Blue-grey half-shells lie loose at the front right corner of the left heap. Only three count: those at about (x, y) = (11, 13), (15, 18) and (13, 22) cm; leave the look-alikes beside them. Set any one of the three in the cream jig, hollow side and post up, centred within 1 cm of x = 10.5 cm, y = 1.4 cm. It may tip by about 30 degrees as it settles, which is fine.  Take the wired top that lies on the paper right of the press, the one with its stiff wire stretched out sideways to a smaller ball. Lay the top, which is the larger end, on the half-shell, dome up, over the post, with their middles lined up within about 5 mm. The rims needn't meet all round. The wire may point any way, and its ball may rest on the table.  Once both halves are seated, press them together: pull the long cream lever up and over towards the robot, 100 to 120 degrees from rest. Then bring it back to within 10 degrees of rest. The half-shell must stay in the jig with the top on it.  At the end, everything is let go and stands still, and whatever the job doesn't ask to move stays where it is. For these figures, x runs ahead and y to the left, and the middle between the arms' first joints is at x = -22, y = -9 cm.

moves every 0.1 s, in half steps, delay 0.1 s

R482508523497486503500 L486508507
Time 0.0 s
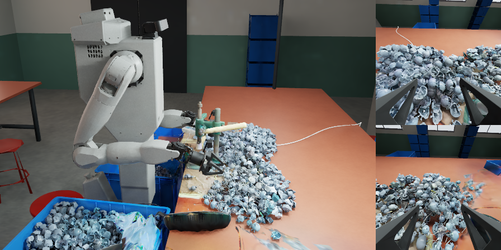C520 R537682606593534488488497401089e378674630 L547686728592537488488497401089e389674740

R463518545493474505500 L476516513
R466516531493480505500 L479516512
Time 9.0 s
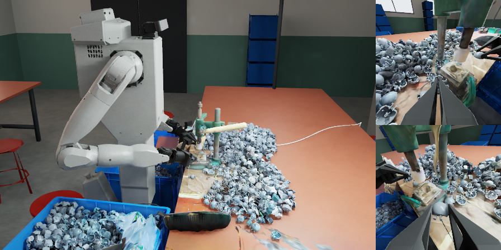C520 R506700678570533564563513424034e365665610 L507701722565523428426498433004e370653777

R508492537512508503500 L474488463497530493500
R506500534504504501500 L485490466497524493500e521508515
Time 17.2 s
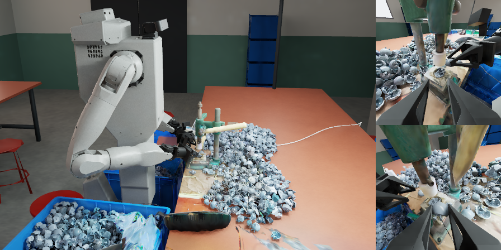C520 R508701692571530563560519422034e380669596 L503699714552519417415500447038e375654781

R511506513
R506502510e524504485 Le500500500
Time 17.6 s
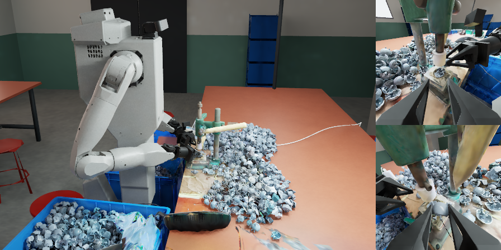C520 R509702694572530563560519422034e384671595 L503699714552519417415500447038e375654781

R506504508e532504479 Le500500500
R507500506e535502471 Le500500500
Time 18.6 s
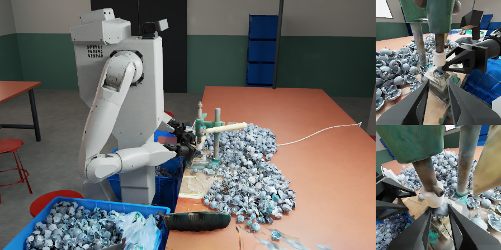C520 R511703699571531563560519422034e393672591 L503699714552519417415500447038e375654781

R506500501e530500478 Le500500500
R507498506
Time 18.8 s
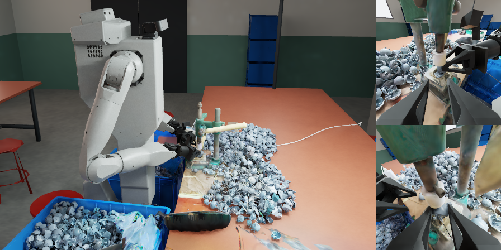C520 R511703700571531563561518423034e394672590 L503699714552519417415500447038e375654781

R511498505
R507504504
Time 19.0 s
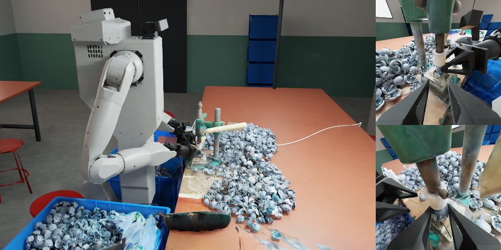C520 R511703701571531564561518423034e396673590 L503699714552519417415500447038e375654781

R504504501e522500486 Le500500500
R505506503
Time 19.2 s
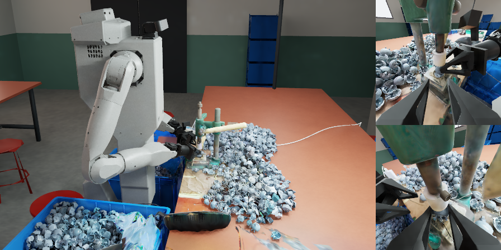C520 R512703702571531563561519423034e397673590 L503699714552519417415500447038e375654781

R511506498
R505506497
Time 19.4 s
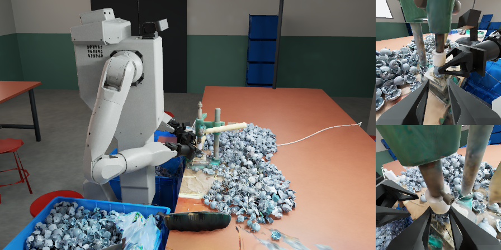C520 R512703703571530564561519423034e398673590 L503699714552519417415500447038e375654781

R501506494
R501504494
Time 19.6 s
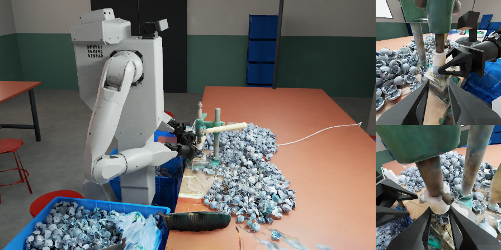C520 R512703703571530564561519423034e398673590 L503699714552519417415500447038e375654781

R501504494
R501502496
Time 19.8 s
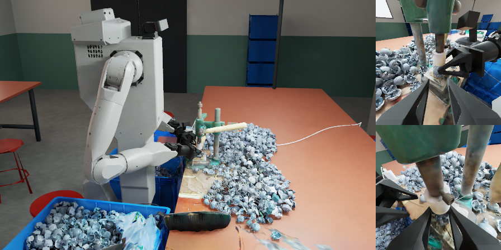C520 R512703703571530563561519423034e399674590 L503699714552519417415500447038e375654781

R501502496
R501502496
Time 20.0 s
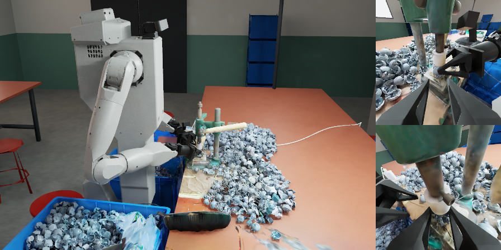C520 R512703703571530563561519423034e399674590 L503699714552519417415500447038e375654781

R501502496
R501502496
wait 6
R500502500500500500518
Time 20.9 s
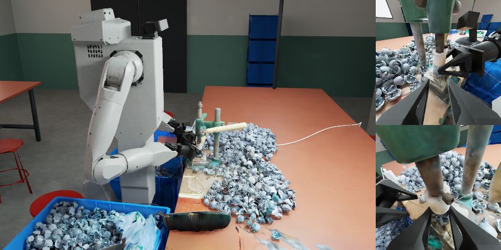C520 R512703703571530563561519423034e399673589 L503699714552519417415500447038e375654781

R500500500500500500518
R500500502502498500512
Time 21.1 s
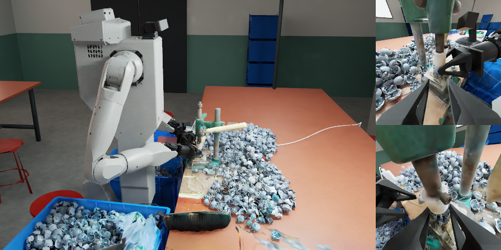C520 R513704702572531562560518422044e399673589 L503699714552519417415500447038e375654781

R494498507
R494498507
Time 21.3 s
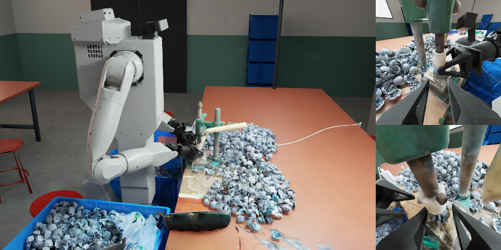C520 R513704702572530562560519422051e399673589 L503699714552519417415500447038e375654781

R497500505
R497500503
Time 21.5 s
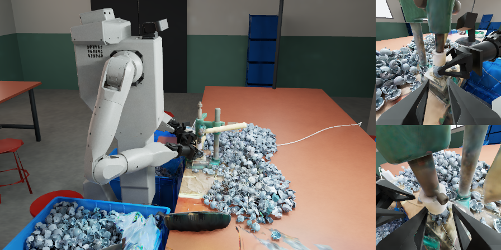C520 R513704702572530563560519422051e399673589 L503699714552519417415500447038e375654781

hold
hold
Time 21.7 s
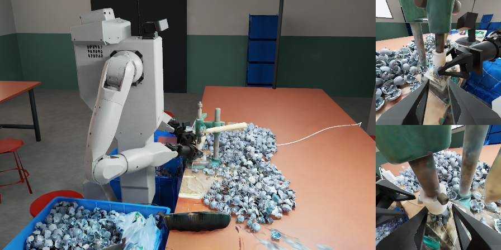C520 R513704702572530563560519422051e399673589 L503699714552519417415500447038e375654781

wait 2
R486494480
R474486461
R473482440505496507500
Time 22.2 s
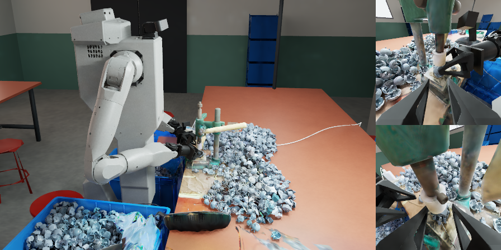C520 R512702700572530563560519423051e398672587 L503699714552519417415500447038e375654781

R477484429507494514500
R489484440506496510500
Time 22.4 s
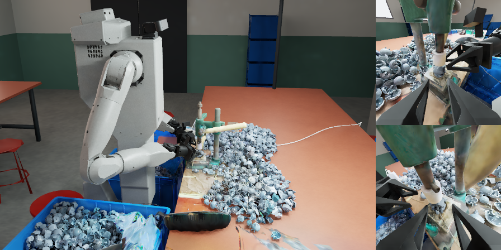C520 R509701695569531565561524424051e396669581 L503699714552519417415500447038e375654781

R500478445509492512500
R506468446516488520500
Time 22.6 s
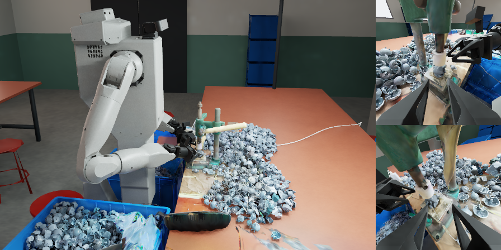C520 R509698688566531569561532427051e396665574 L503699714552519417415500447038e375654781

R507474459509492512500
R515478454509492514500e507482469
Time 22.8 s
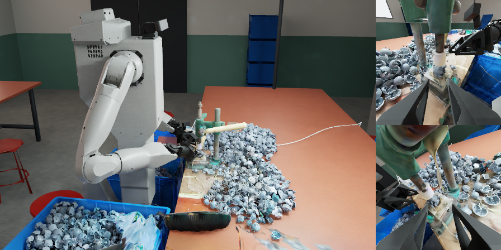C520 R510695683562531572561537430051e397663571 L503699714552519417415500447038e375654781

R516470457519486525500e515482469
R527460445521486525500
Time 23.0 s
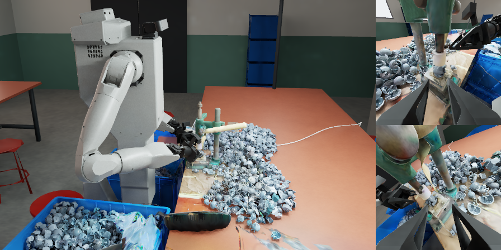C520 R511692679555531578560550438051e398661567 L503699714552519417415500447038e375654781

R528460439517486524500
R534460442517486524500
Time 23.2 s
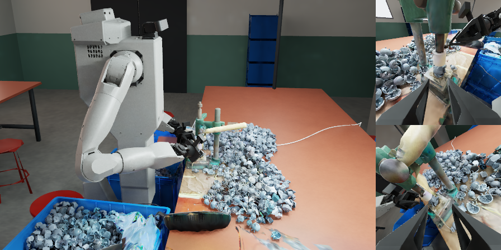C520 R514687673548529583558560445051e401658563 L503699714552519417415500447038e375654781

R536462451519486525500
R542462460519488525500
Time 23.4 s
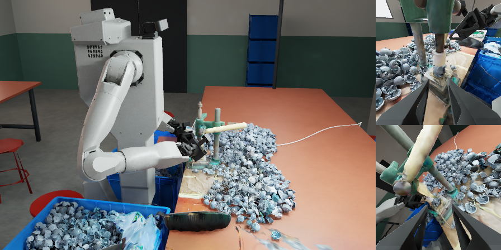C520 R516684669543528586556567451051e404657560 L503699714552519417415500447038e375654781

R548460470519488523500
R555456484519486523500
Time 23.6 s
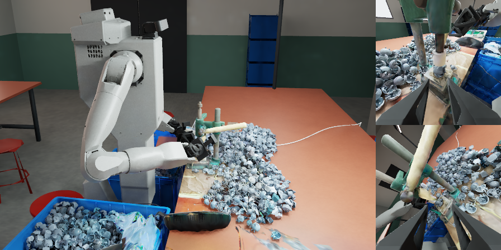C520 R521679665534524591550577461051e410657559 L503699714552519417415500447038e375654781

R563456492519486525500
R573448504521486523500
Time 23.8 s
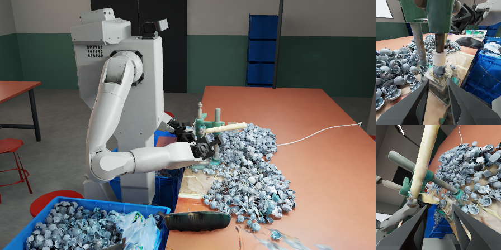C520 R525677664529522593545583467051e414658559 L503699714552519417415500447038e375654781

R576446515524486522500
R580446518524488522500e606502512
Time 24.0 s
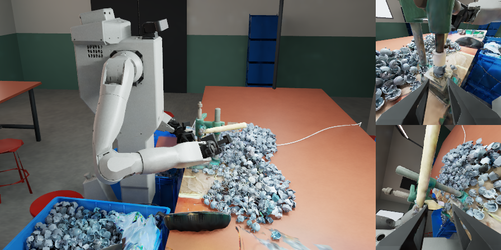C520 R532672664523517596538589476051e422660562 L503699714552519417415500447038e375654781

R577448522523486524500e610490505
R573450521520484527500e609486507
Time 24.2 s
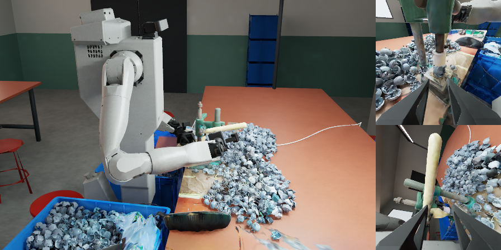C520 R538667667518509598533593485051e431662564 L503699714552519417415500447038e375654781

R578452520520486527500e609488515
R560460516514490518500e585484505
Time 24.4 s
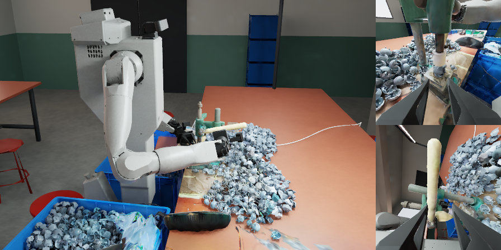C520 R543665668513505599524597492051e439660564 L503699714552519417415500447038e375654781

R539470534509494506500e567486505
R524484538
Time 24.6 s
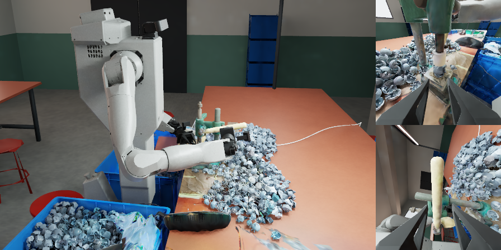C520 R549660671510500600520598498051e448659565 L503699714552519417415500447038e375654781

R514492536
R507498532e530484495
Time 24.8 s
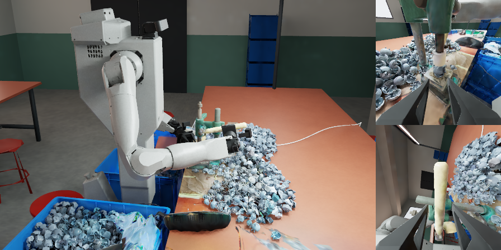C520 R551659674510500600520598498051e451658566 L503699714552519417415500447038e375654781

R502498529e533474481
R505496513
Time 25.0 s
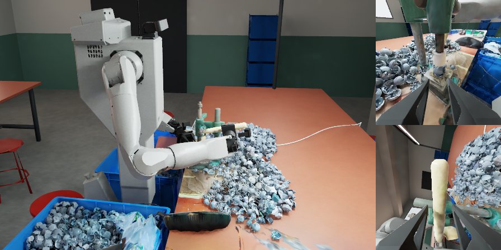C520 R549661679509500600518598499051e452658566 L503699714552519417415500447038e375654781

R516486502
R508494510e526476483
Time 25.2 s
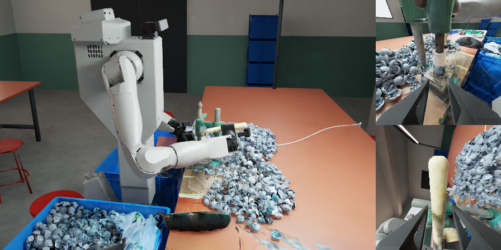C520 R550660679509500600519598498051e455656565 L503699714552519417415500447038e375654781

R503500515e529470480
R501502513
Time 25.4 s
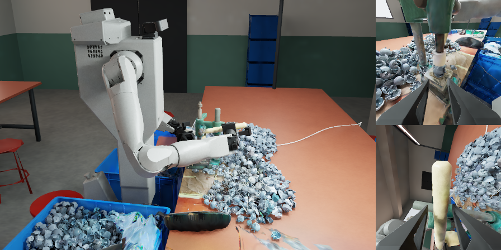C520 R550660682509500600519598499051e457654564 L503699714552519417415500447038e375654781

R514488501
R506494501e514486491
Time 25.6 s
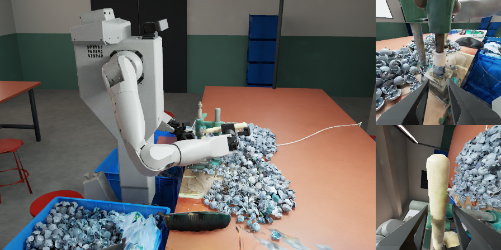C520 R550660682509500600519598498051e458653563 L503699714552519417415500447038e375654781

Re510486490
hold
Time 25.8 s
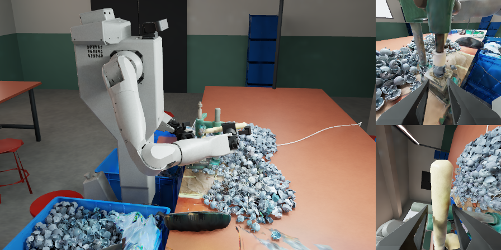C520 R550660683509500600519598498051e459652562 L503699714552519417415500447038e375654781

R505496495
hold
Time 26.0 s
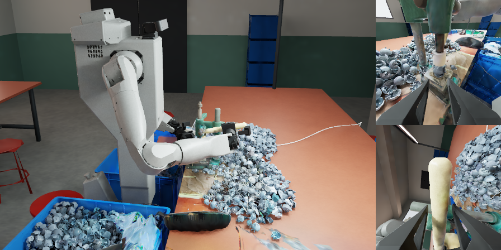C520 R551660683509500600519598498051e460651562 L503699714552519417415500447038e375654781

hold
hold
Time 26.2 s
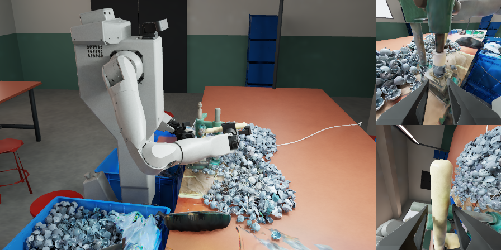C520 R551660683509500600520598498051e460651562 L503699714552519417415500447038e375654781

R500502500500500500495
R498500500500500500495
R500500500500500500492
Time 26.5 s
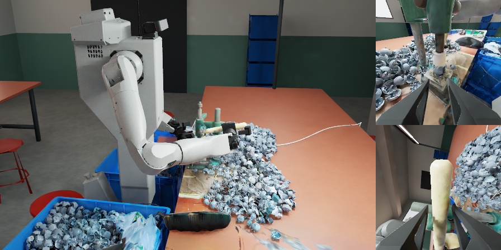C520 R551660683509500600520598498046e460651562 L503699714552519417415500447038e375654781

R500500500500500500492
R500500500500500500492
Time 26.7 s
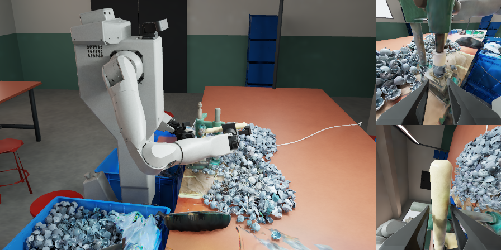C520 R551660683509500600520598498042e460651562 L503699714552519417415500447038e375654781

R500500500500500500492
R500500500500500500492
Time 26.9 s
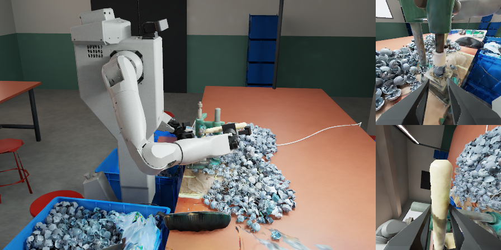C520 R551660683509500600520598498034e460651562 L503699714552519417415500447038e375654781

R500500500500500500492
R500500500500500500492
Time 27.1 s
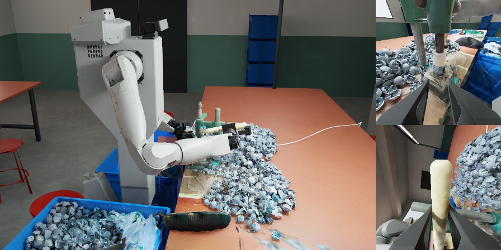C520 R551660683509500600520598498030e460651562 L503699714552519417415500447038e375654781

R500500500500500500492
R500500500500500500495
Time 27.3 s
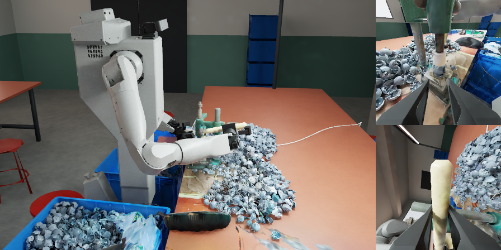C520 R551660683509500600520598498030e460651562 L503699714552519417415500447038e375654781

R500500500500500500495
R498488502498500491506
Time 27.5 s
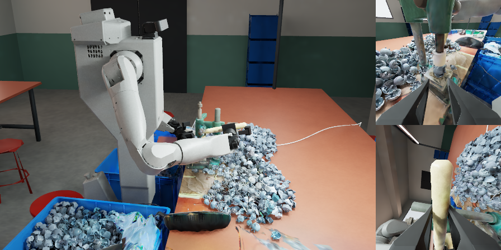C520 R551660683509500600520598498030e460651562 L503699714552519417415500447038e375654781

R494478501498500483500
R487466501495500470500
